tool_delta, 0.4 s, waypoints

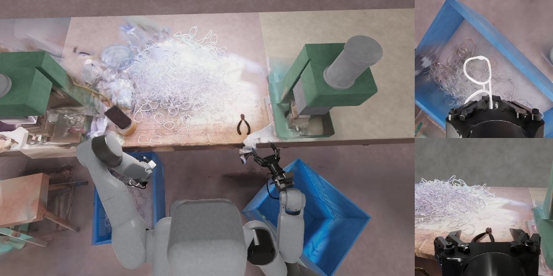R 260 1010 346, -32 25 91, 95 2 32, 88. L -413 1336 213, -30 95 -2, 73 22 -65, 4. Camera 1154, 0 94 35, 100 0 0

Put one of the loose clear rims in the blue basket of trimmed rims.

L479489666500500500496
